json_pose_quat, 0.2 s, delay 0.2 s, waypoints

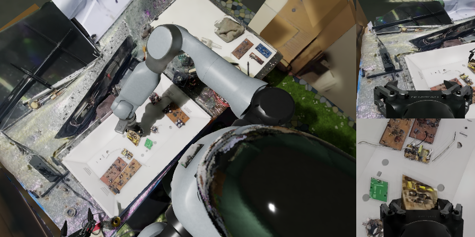R 389 74 19, -10 24 -97, 94 34 -1, 82. L 292 459 223, 74 -31 -60, -38 -93 1, 102. Camera 101 35 1076, 14 -17 -97, -78 -63 0
{"right": {"position": [0.389, 0.074, 0.019], "rotation": [0.110, -0.572, -0.810, -0.070], "gripper": 0.082}, "left": {"position": [0.292, 0.459, 0.223], "rotation": [0.090, 0.879, -0.171, 0.436], "gripper": 0.102}}

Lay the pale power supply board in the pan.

{"right": {"position": [0.391, 0.075, 0.019], "rotation": [0.109, -0.572, -0.810, -0.073], "gripper": 0.071}}
